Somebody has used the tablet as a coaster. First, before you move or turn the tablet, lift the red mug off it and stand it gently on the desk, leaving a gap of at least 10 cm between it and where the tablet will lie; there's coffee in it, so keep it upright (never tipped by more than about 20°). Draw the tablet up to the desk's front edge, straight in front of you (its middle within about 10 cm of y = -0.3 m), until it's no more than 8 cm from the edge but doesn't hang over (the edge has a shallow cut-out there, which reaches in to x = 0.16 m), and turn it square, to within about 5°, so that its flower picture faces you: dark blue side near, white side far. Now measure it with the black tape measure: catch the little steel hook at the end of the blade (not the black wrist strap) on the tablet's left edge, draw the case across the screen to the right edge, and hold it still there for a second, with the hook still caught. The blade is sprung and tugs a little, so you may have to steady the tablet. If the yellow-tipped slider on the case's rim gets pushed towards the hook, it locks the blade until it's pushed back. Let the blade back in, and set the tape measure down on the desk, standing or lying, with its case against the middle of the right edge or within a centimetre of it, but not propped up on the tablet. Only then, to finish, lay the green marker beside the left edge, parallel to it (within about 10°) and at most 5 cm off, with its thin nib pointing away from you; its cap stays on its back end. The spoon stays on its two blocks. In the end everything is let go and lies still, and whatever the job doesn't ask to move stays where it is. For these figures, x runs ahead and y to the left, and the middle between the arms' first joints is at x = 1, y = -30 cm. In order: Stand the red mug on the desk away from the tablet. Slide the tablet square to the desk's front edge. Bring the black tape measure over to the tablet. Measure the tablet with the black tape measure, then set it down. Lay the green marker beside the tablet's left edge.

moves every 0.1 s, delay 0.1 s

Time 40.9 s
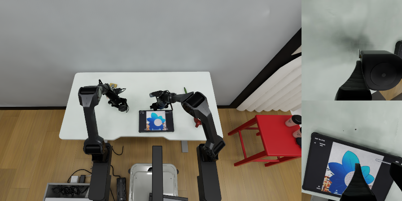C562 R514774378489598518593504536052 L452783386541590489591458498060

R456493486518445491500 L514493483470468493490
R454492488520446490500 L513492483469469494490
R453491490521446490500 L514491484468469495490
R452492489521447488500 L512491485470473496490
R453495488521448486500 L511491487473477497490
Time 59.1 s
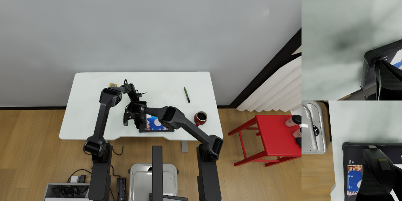C562 R484781354515599500499501600031 L484793380535586462592462499000

L498506501
R513501503501508501490 L498505502
R526501505502517501490 L498506501
R548503508504531502490 L498506501
R563505514505541503490 L498505502
R572506516506546504490 L497495502
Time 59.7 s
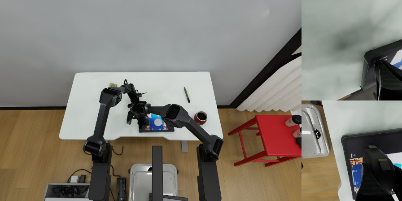C562 R492780354513599499519498598031 L484793380535586462592462499000

R574505518506547504490 L496485503
R574505517506547504490 L487469502502499502514
R574505516506547504490 L479452502504499504507
R574505515505547504490 L458448497509500507510
R574505514504546505490 L440454493513499510506
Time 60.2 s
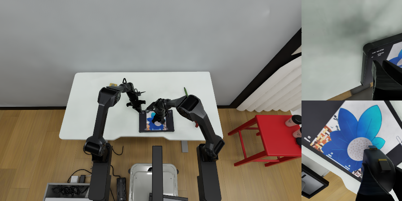C562 R521781360507600501577494564031 L481786380533588466593464498010

R571506511503544505490 L428464489516499512516
R568506509503542505490 L424469488518499513512
R553512504502533503490 L425469489519500513518
R541516501501525502490 L425469489520500513513
R521520498500514501490 L425470489520500513517
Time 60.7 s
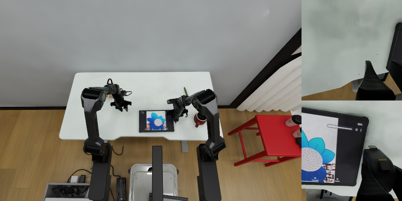C562 R547782366501600504600499509031 L453774375518597487598481494035

R507523496499506500490 L425471488519500513512
R500520493 L432473489517500512513
R498515493497500498490 L440476490515500510508
R497510494 L456480492512501508507
R498508496 L468484494509501506500
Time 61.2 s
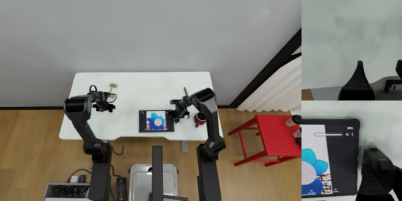C562 R547787367500600505600500500031 L425764370502599511600498492058

R501508495 L482488496505501504500
R503507494 L490491497503501502500
R504507494 L494492497
R504507494 L496493497
R504507494 L496493497
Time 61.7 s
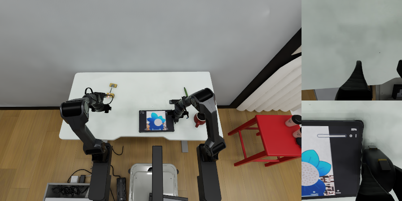C562 R547788367500600505600500500031 L422763370500599515600501490060

R503505495 L496493497
R502503496 L497495497
R501501498 L498497497
L499499497
L500500497
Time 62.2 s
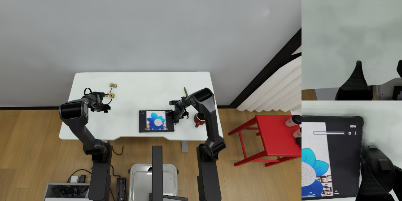C562 R547789366501600504600499501031 L421761370500598517600502491060

L500500498
hold
hold
hold
hold
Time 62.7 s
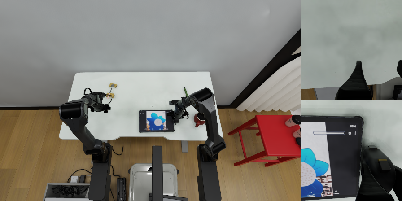C562 R547789366501600504600499501031 L421761370500599517600502491060

hold
R500502499
R499504498
R499505498
R499504499
R499503500
hold
R499501501501500501526
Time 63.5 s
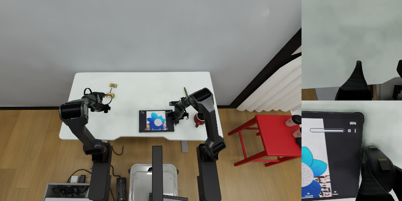C562 R548790365502600503600498501031 L421761370500599517600502491060

R499501501501500501526
R499501501501500501517
hold
R501501498
R501501498
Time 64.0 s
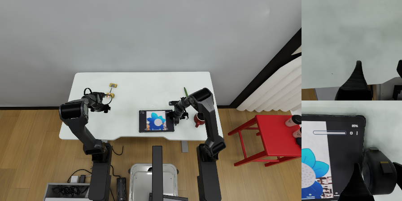C562 R547791366501600504600499501055 L421761370500599517600502491060

R501501498
R501500498
hold
R501489499
R500479500
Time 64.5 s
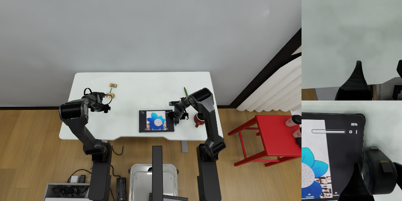C562 R547791365501600504600499501055 L421761370500599517600502491060

R501461502
R501448504
R512459524499498500500
R522476543498496500500
R530491562498495500500
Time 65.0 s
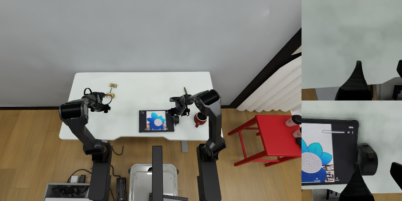C562 R549778369501600504600499503055 L421761370500599517600502491060

R533499568498495500500
R534505567497494500500
R534506566497494500500
R532507564497494501494
R531508561497494501494
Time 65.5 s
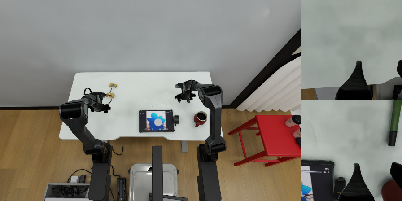C562 R562779397501600502599498511054 L421761370500599517600502491060

R526509551497495501494
R521510542497496501500
R515507529498497501500
R510504520498498501500
R505500511
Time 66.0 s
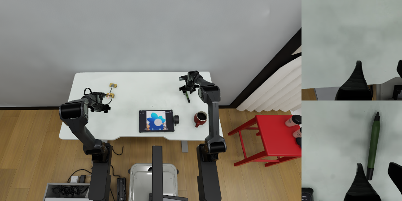C562 R571785416502600499599499517047 L421761370500599517600502491060

R502497506
R501495504
R501495504
R500495503
R500497502
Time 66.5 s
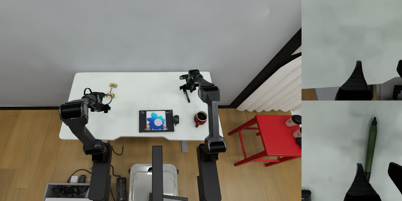C562 R572785418501600498598500518047 L421761370500599517600502491060

R500499501
hold
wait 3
R501507499
R501514499
R501523499500500500495
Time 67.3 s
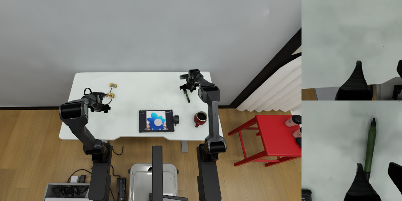C562 R572786418501600498598500517047 L421761370500599517600502491060

R501529498501500500495
R501526501502500500493
R501522502502500500495
R501516500
R500512501
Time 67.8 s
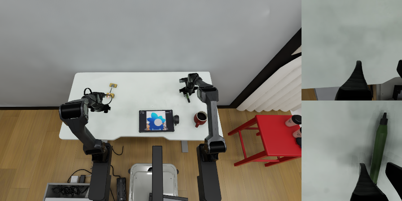C562 R572795416500600497599500517038 L421761370500599517600502491060

R500506503
R500503504
R500502503501500500493
R500502503501500500493
R500503502501500500486
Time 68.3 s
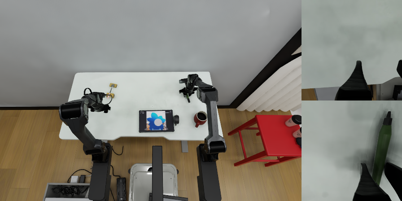C562 R572797417500600497599500517033 L421761370500599517600502491060

R500502501501500500486
R500502500501500500486
R500502500500500500488
R499502499500500500490
R500502498500500500491
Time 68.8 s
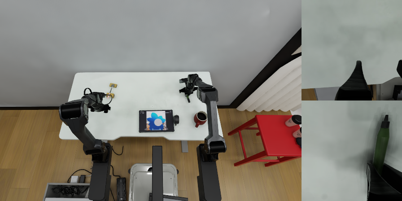C562 R573797418500600498599500517014 L421761370500599517600502491060

R500502498500500500495
R500502498499500500495
R500502498499500500495
R500502498
R500502498
R500501498
R500502499
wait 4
R500490499
R500479499
R484468491
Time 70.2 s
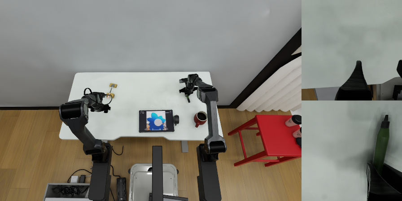C562 R573797417500600498599500517014 L421761370500599517600502491060

R468456483501501500490
R446459477502503500490
R430467473504503500490
R424477469504504500490
R424481468504504501490
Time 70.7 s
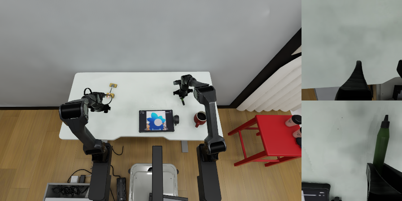C562 R557788406502600494599499515014 L421761370500599517600502491060

R426481468504504501490
R426481469505505502490
R425482468505505502490
R424484467504505502490
R423485466504505502490
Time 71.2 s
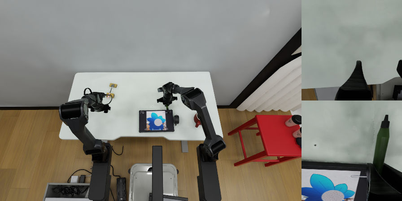C562 R525787387503600495599497511014 L421761370500599517600502491060

R422486467503505502490
R422489466503505502490
R424492463502505501490
R425493461501505501490
R426492461501505501490
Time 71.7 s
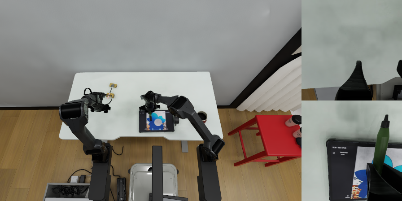C562 R494787372503600499600497507014 L421761370500599517600502491060

R432497464501505501490
R438502467501505501490
R459507479500504501490
R479509490
R491505497
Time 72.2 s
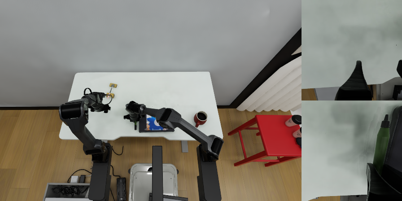C562 R473792360503600498600497504014 L421761370500599517600502491060

R495500503
R494493504502501502490
R493489505502501503490
R492487505502501503490
R493487505502501503490
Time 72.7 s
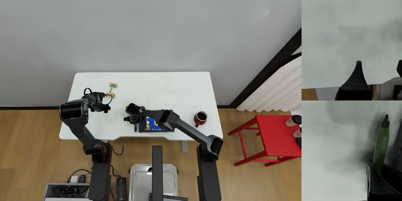C562 R473796359504600497600496503014 L421761370500599517600502491060

R493487505502501503490
R493487505502501503490
R494488504502501502490
R494489504
R496492503
R497495502
R498497501
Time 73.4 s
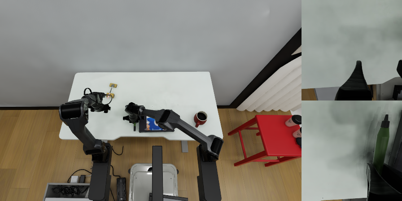C562 R472794359502600498600498502014 L421761370500599517600502491060

hold
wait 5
R500504500
R500508500
R501511500
R502513499
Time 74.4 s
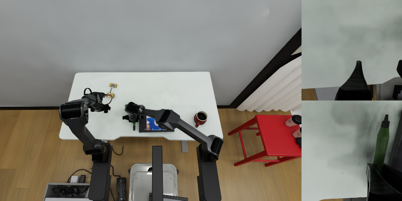C562 R471793360501600499600499502014 L421761370500599517600502491060

R504514498499500499504
R503512498
R503509498499500499514
R504509498499500499512
R503508497499500499507
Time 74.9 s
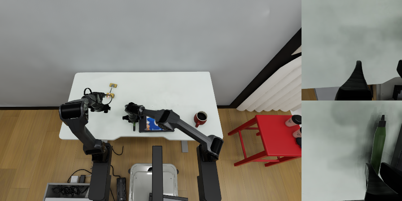C562 R471794360501600499600499502022 L421761370500599517600502491060

R503508497
R504498497
R503487498
R502470498
R500453499
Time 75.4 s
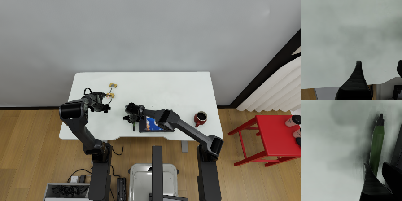C562 R471794360502600499600498502025 L421761370500599517600502491060

R503443499
R507442498
R521448497499502499516
R535454497499504498516
R542466499499505499521
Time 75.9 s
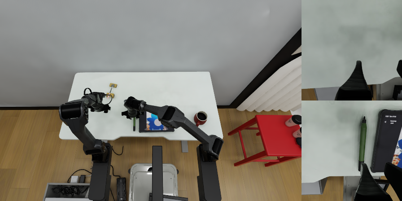C562 R476771359502600499600498501040 L421761370500599517600502491060

R541475501500505500514
R531484502500505501512
R523488502500503501506
R513492502
R506494501
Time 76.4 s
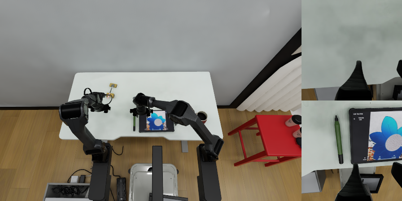C562 R488765360503600498600497495059 L421761370500599517600502491060

R502496500
R501496500
R502496500
R501496500
R501497500
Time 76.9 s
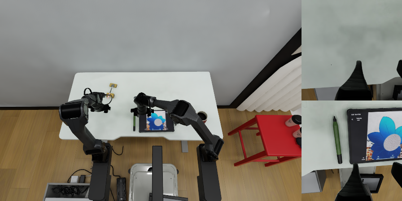C562 R488764360502600498600497495059 L421761370500599517600502491060

hold
hold
hold
hold
hold
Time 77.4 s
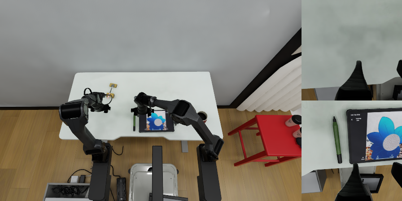C562 R489764360502600498600498495059 L421761370500599517600502491060

hold
hold
hold
hold
hold
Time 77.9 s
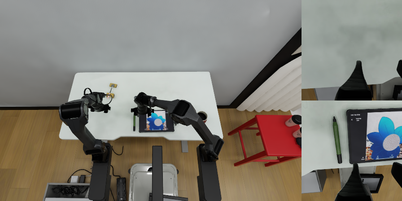C562 R489764360502600498600498495059 L421761370500599517600502491060

hold
hold
hold
hold
hold
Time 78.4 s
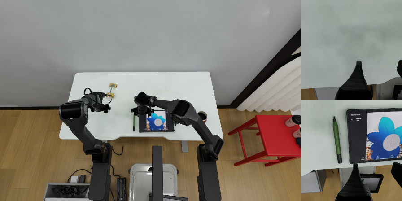C562 R489764360502600498600498495059 L421761370500599517600502491060

done
